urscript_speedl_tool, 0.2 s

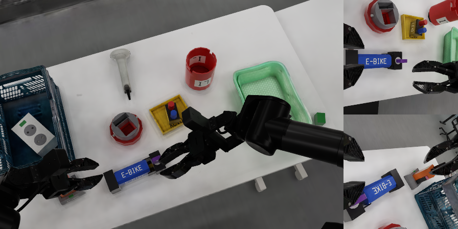R -19 1044 244, -76 57 -31, -9 38 92, 33. L -210 1009 221, 63 72 29, 41 0 -91, 25. Camera 1166, 0 93 36, 100 0 0

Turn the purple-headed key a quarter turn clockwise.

speedl(in_tool([-0.006, 0.066, -0.018, 0.02, -0.23, -0.68]), a=5) # right
rq_move(171) # right
speedl(in_tool([0.000, 0.000, 0.000, 0.00, 0.00, 0.00]), a=5) # left
rq_move(190) # left
